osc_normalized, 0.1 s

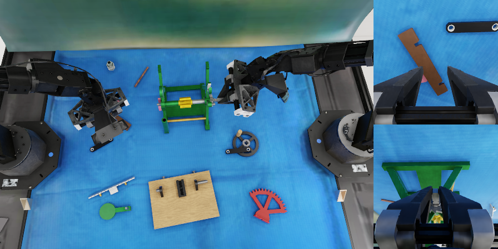R 131 -116 86, -3 48 -88, -100 -5 0, 8. L 95 228 54, 0 2 -100, -48 88 1, 32. Camera -207 3 771, 36 -1 -93, -3 -100 0

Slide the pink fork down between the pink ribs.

[0.000, 0.000, 0.000, 0.000, 0.000, 0.000, 1.00, 0.014, 0.000, -0.003, 0.001, 0.001, -0.104, 0.03]
